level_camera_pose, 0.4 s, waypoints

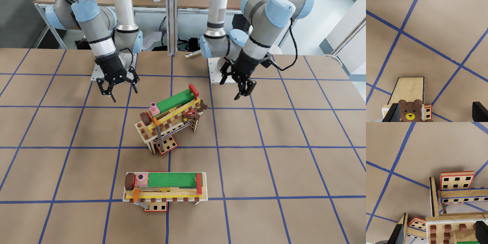R -207 561 432, 25 88 -40, 85 0 53, 87. L 208 534 454, -21 97 -13, 53 0 -85, 88. Camera 809, 4 87 50, 100 -4 0
R448640358525588460585500553087 L552634363479597487553500415088

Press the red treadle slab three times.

done
